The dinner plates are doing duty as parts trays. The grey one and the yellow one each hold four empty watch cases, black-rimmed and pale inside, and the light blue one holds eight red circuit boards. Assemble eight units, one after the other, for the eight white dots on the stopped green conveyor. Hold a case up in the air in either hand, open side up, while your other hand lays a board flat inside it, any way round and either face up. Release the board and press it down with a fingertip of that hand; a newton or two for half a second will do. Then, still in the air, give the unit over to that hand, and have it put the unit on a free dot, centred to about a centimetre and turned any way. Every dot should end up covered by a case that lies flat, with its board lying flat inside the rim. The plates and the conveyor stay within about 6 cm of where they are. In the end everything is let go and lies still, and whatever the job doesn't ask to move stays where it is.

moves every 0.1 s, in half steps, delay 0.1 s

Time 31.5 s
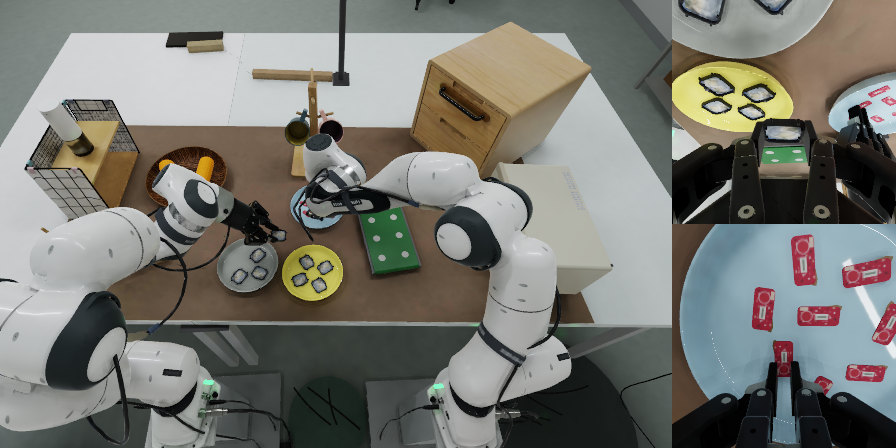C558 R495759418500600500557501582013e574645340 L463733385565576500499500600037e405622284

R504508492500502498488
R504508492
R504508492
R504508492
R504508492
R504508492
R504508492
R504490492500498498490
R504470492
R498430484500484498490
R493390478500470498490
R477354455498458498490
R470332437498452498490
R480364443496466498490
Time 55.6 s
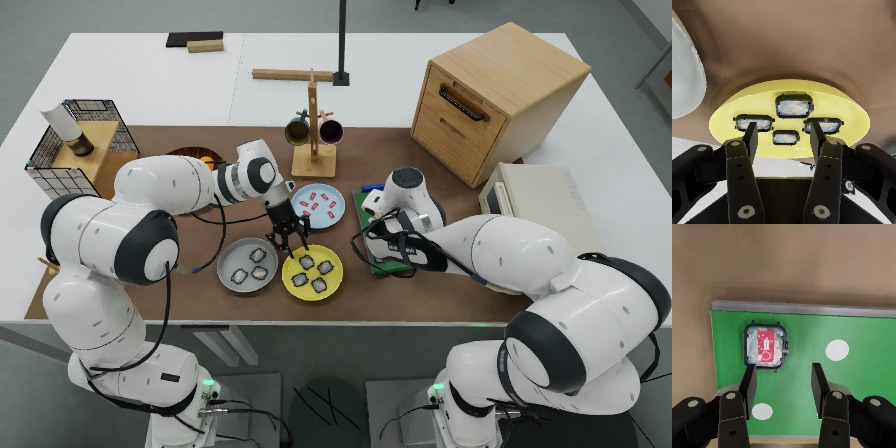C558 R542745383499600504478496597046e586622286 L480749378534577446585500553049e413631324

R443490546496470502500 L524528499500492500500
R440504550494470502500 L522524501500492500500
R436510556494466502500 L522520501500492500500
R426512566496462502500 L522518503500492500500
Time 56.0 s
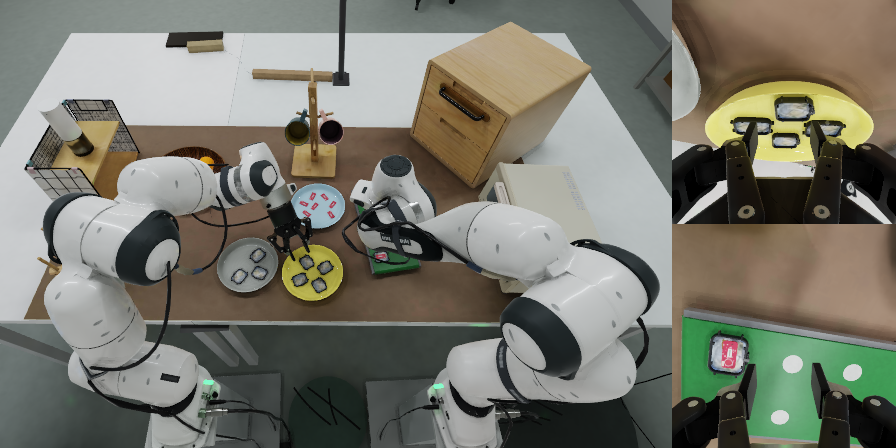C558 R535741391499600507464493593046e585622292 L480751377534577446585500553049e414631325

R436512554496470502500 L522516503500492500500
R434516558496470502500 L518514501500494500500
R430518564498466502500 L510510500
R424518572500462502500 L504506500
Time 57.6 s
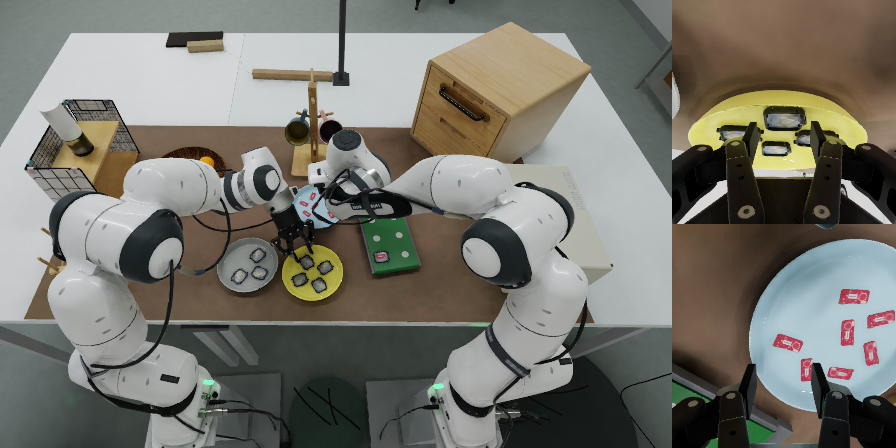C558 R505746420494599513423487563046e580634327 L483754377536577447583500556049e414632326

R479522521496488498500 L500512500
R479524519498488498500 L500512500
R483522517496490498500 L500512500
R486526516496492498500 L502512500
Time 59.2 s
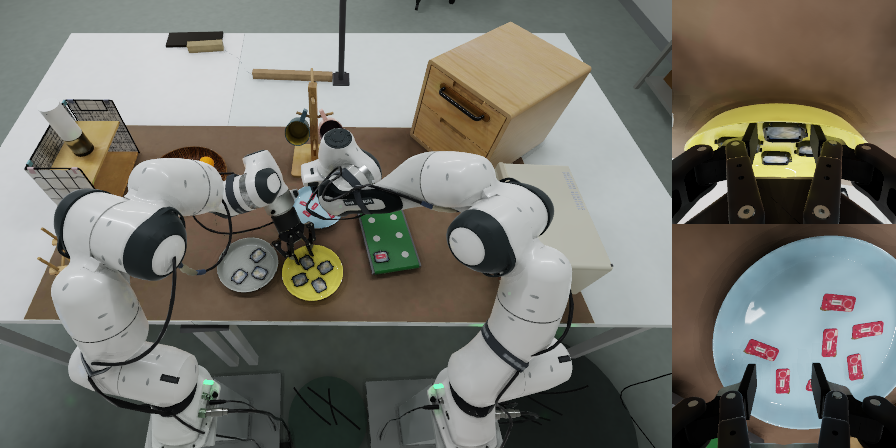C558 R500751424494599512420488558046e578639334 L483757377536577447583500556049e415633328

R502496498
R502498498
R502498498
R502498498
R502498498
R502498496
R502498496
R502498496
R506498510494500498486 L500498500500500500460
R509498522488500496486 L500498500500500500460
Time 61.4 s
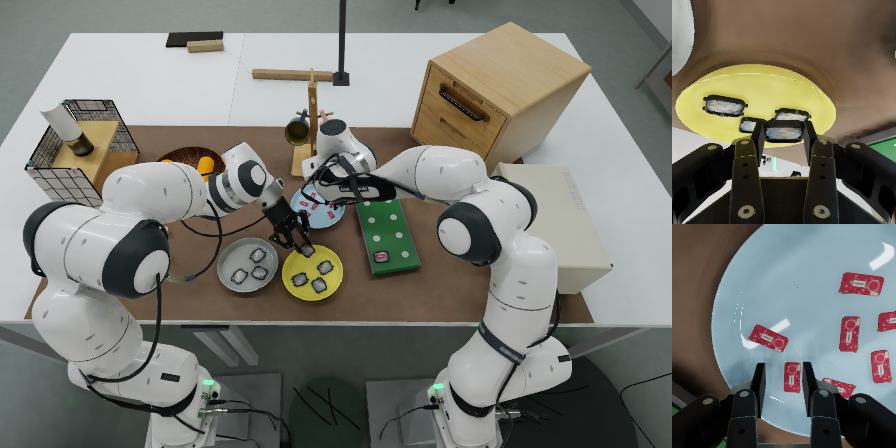C558 R504756428501600500419501559032e576646342 L483745381551575459564498577037e411627316

R492506504 L444458494500444506490
R494504502 L442462494500444504490
R496508502 L440466496498444504490
R498512502 L440470496498446504490
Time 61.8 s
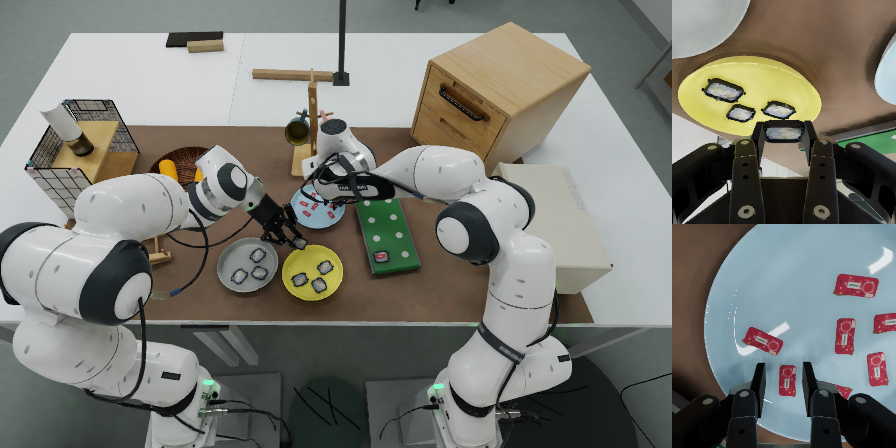C558 R503757428500600499419501559032e576647343 L476738384561575475539499592037e408623304

R498510500 L452480491498460504490
R500510502 L456484491498464504490
R498508502 L460486493498466504490
R500508502 L460488495498466504490
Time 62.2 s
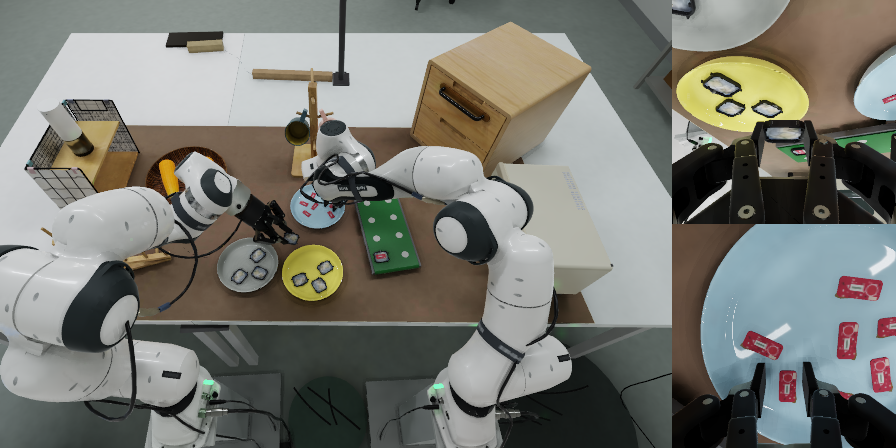C558 R503758428500600498419501559032e575648344 L471735385564575486523499597037e406622295

R498506504 L466490493498472504490
R498506504 L470492491500476504490
R498504504 L472494493500480504490
R500506504 L472494493498480502490
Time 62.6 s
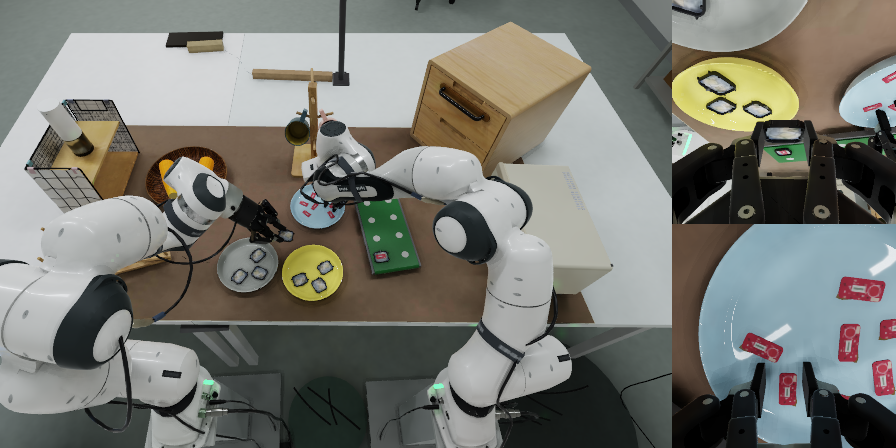C558 R503759428500600498419501559032e575648344 L467734386565576494510499600037e406622290

R500506504 L470494495498480502490
R500506504 L470496495498480502490
R500506504 L476496493498486502490
R500506504 L482498489498490502490
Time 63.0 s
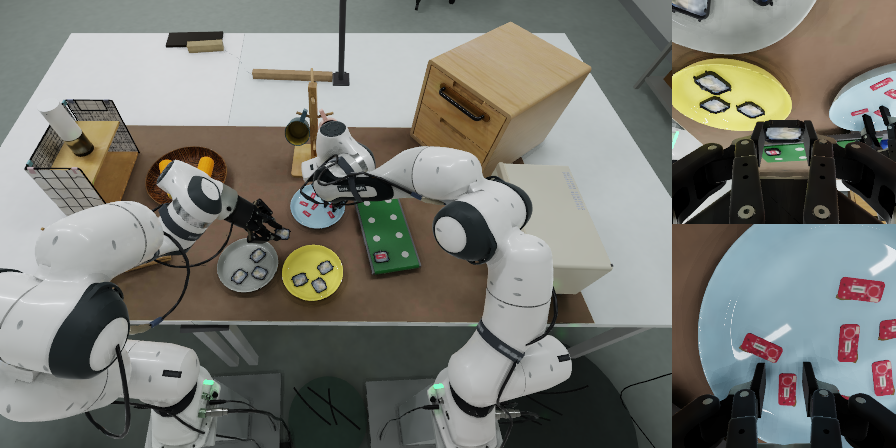C558 R503759428500600498419501559032e575649344 L465733387565576499502499600037e405622287

R502506502 L486498490498492502490
R502506500 L488500490498494504490
R504506500 L488500490498494504490
R504506498 L490502490
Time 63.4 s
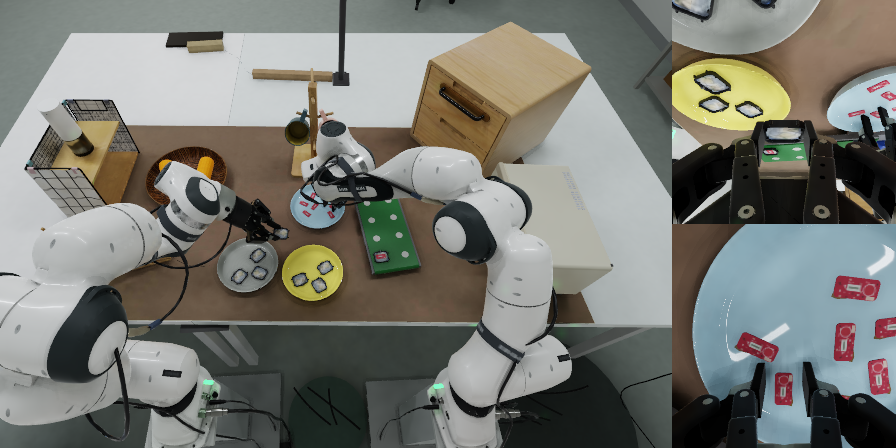C558 R502759429499600499419500559032e575649344 L464733387565576499501500600037e405622286

R504506498 L490502490
R504506498 L492502492
R504506498 L496500496
R504506498
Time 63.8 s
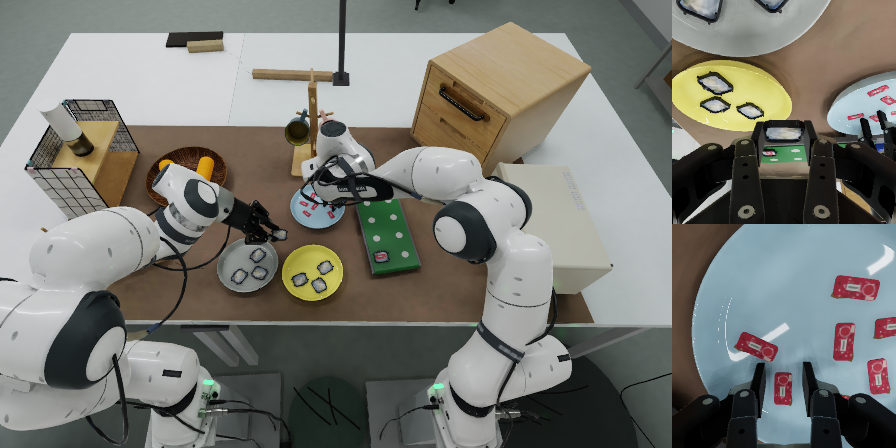C558 R502759429499600499419500559032e575649344 L463733386565576501499500600037e405622284

R504506498
R504506498
R504506498
R504506498
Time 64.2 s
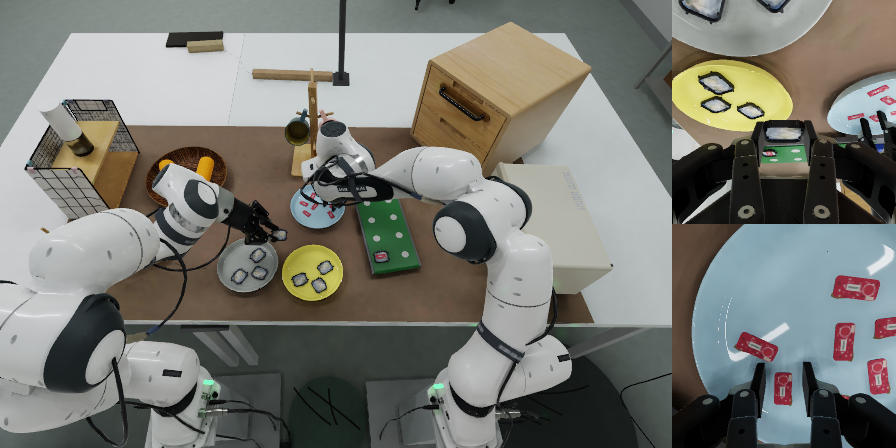C558 R502759429499600499419500559032e575649344 L463732385564577501499500600037e405622283

R504506498
R504506498
R504506498
R504506498
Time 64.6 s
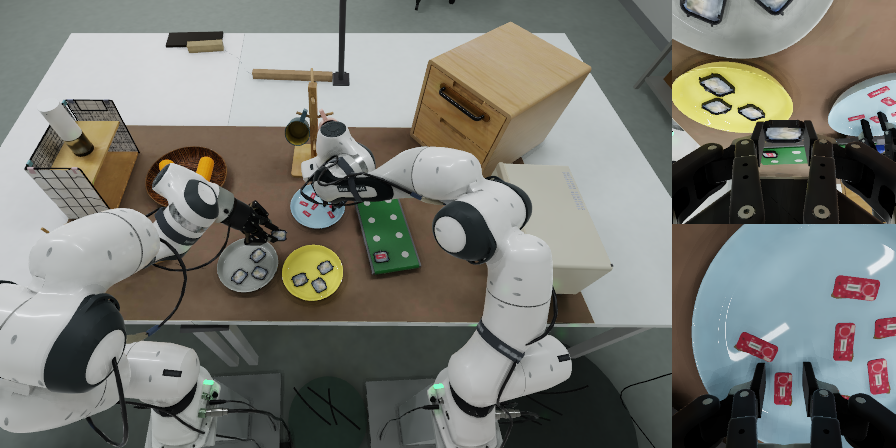C558 R502759429499600499419500559032e575649344 L463733385564577501499500600037e405622283

R504506498502500498468
R504506498502500498468
R504506498502500498470
R502506496500502498486
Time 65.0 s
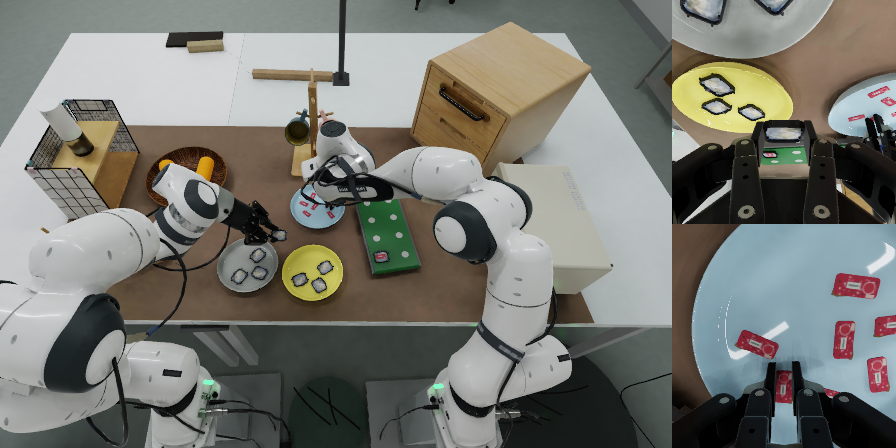C558 R502759429499600499419500559014e575649344 L463733385564577501499500600037e405622283

R502506494500502498488
R502506494500502500488
R502506494500502500488
R502506494
R502506494
R502506494
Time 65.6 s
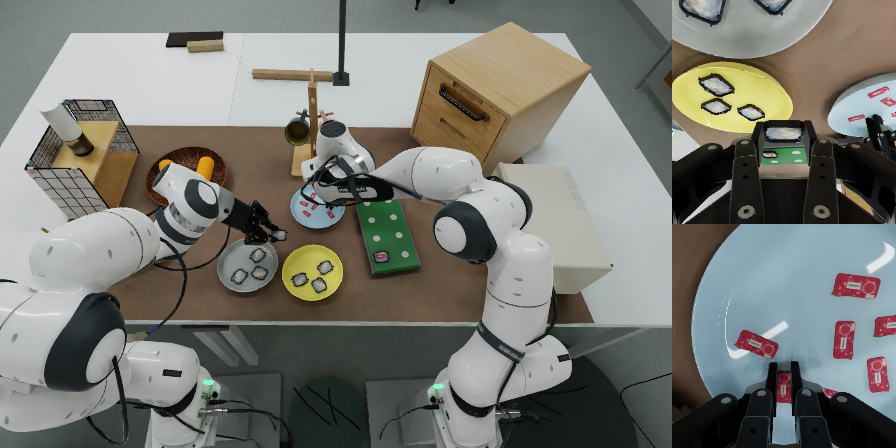C558 R502759429499600500419500558013e575648344 L463733386564577500499500600037e405622284

R502506494
R502506494
R502508494
R502488494500504498490
R502470494500506498490
R496430484500520498490
R489392474500534498490
R474360449498546498490
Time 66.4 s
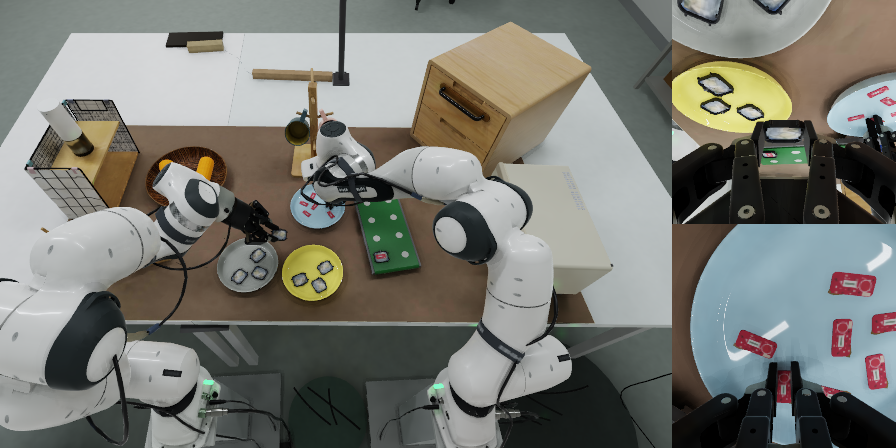C558 R502757429499600500421499562013e575647343 L463733386564577500499500600037e405622284

R460342423496552498490
R468374429496540498490
R459390413496542498490
R453404398494546500490
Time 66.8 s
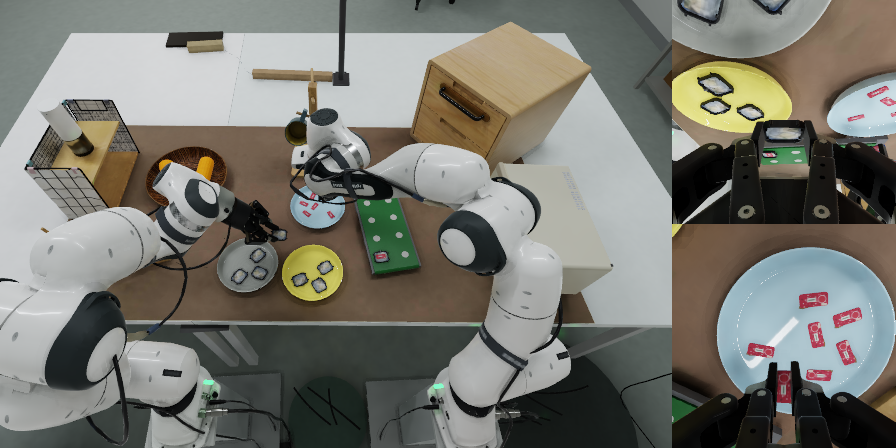C558 R496740423499600502436498577013e574641335 L463733386564577500499500600037e405622284

R467432413494584500490
R484450435494618500490
R503466458494642498490
R513474474494652498490
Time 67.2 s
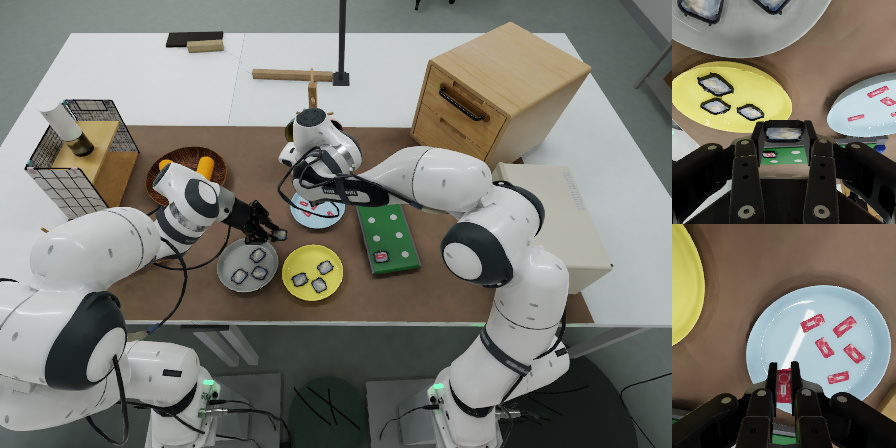C558 R489733414499600502472498596013e572637329 L463733386564577500499500600037e405622284

R515478480494614498490
R511476478494618500490
R509474478494630500490
R509472476494648500490
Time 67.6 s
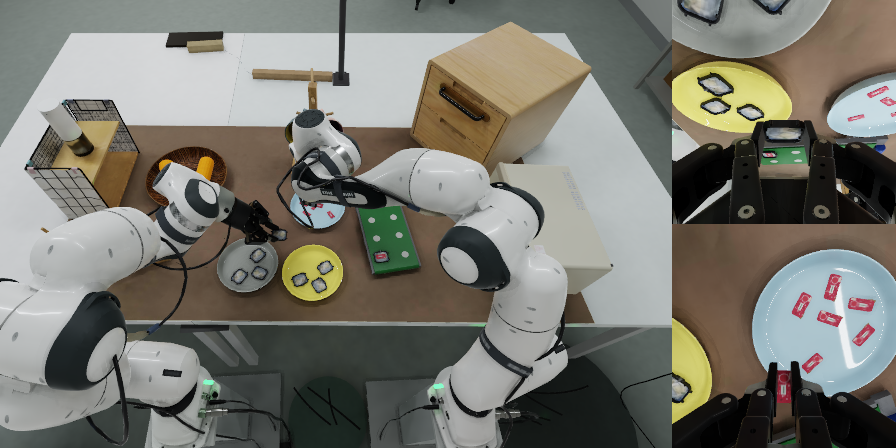C558 R490734414499600502536499593013e571637328 L463733386564577500499500600037e405622284

R507470476494656500490
R505470476494660500490
R505470476494658500490
R505470476494618500490
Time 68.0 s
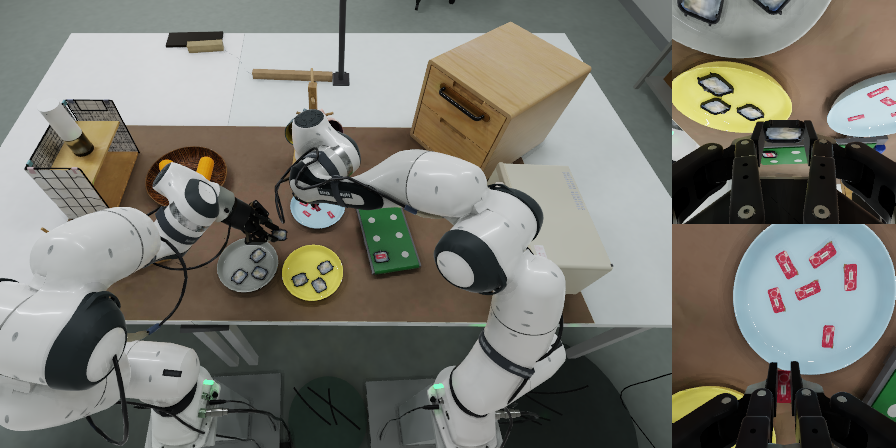C558 R490734414499600502590500543013e569636326 L463733386564577500499500600037e405622284

R505470476492618500490
R505470476492628500490
R505472478492646500490
R503472478492654500490
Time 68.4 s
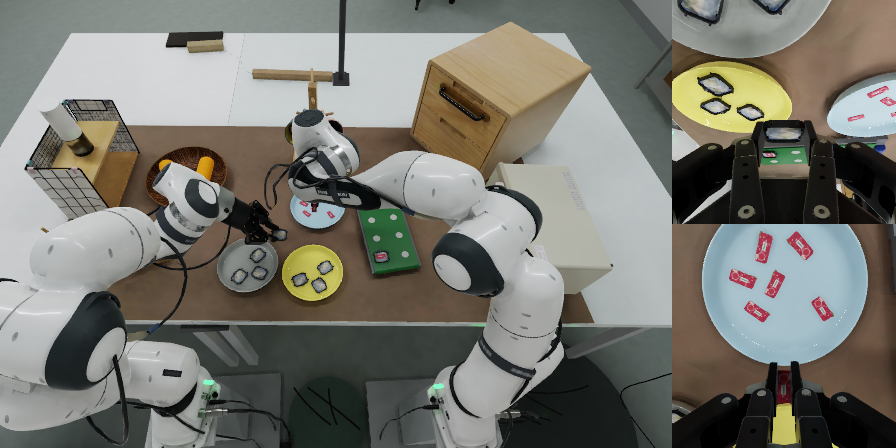C558 R491734414499600503598502479013e568636325 L463733386564577500499500600037e405622284

R501472476492658500490
R499472476492660500490
R481462453492624500490
R464454431492588500490
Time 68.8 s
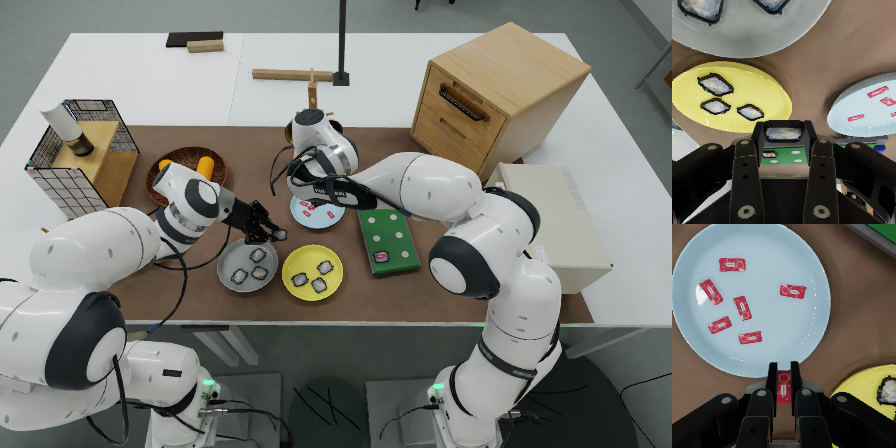C558 R491733414500600503548503412013e566636324 L463733386564577500499500600037e405622284

R449444410492560500490
R460448421492540500490
R461452417492534500490
R461460413490534500490
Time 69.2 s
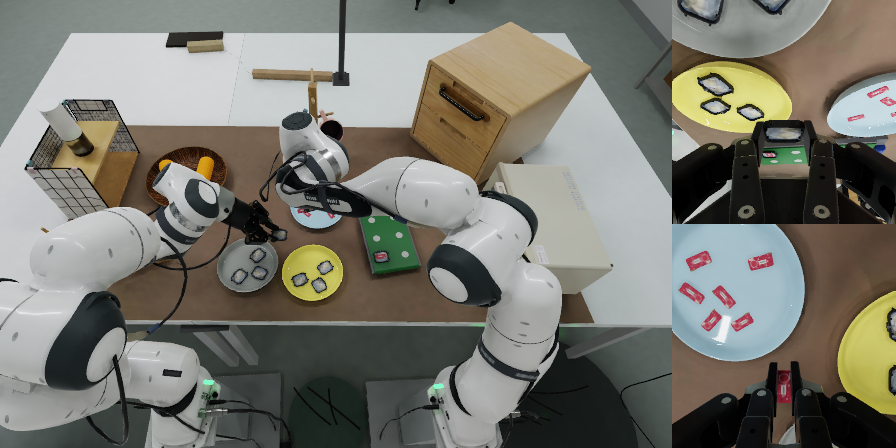C558 R483729406500600504525504403013e565635320 L463733386564577500499500600037e405622284

R455464405490536500490
R467470417490528500490
R466476419492524500490
R470482423492522500490
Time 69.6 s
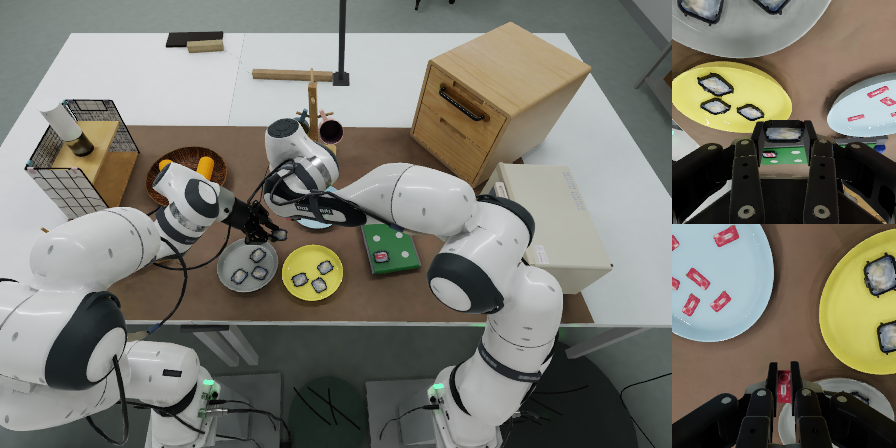C558 R476728398499600503512503401013e563634318 L463733386564577500499500600037e405622284

R472486427492522500490
R478486435492518500490
R480490445492512500490
R481494455492508500490
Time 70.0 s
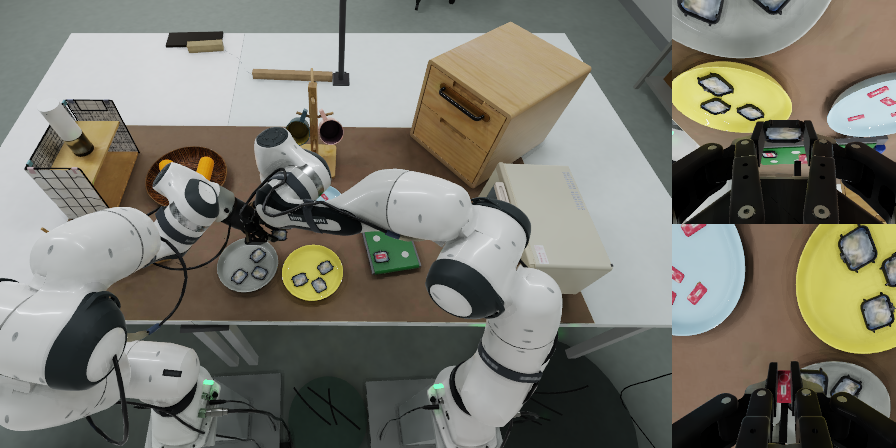C558 R471728392500600503503503400013e562634316 L463733386564577500499500600037e405622284

R483496461492504500490
R485496468492504500490
R489494472494502502490
R491492476494502502490
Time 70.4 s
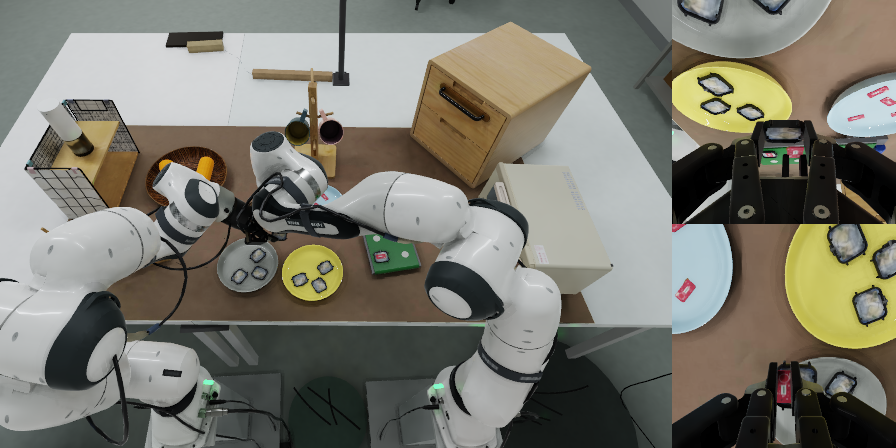C558 R470730389501600502501502400013e561634316 L463733386564577500499500600037e405622284

R493488476494502502490
R493488476494502502490
R493488476494502502490
R495488480494502502490
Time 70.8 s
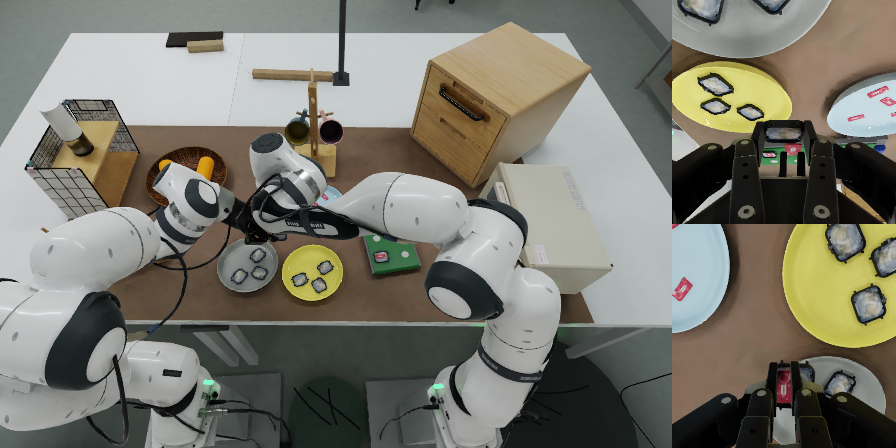C558 R469730388500600502501502400013e561635316 L463733386564577500499500600037e405622284

R498494486
R502500492
R506504496
R506510496
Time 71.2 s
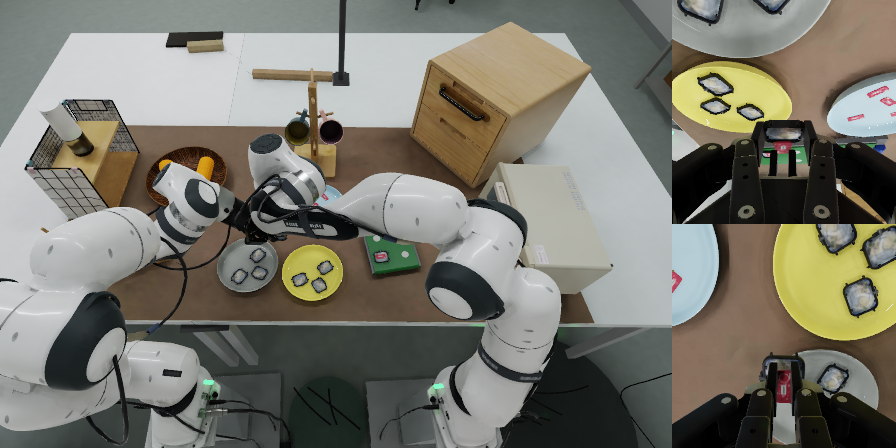C558 R468729386499600500501500400013e561635316 L463733386564577500499500600037e405622284

R506516496
R506514498
R504510500
R502508500
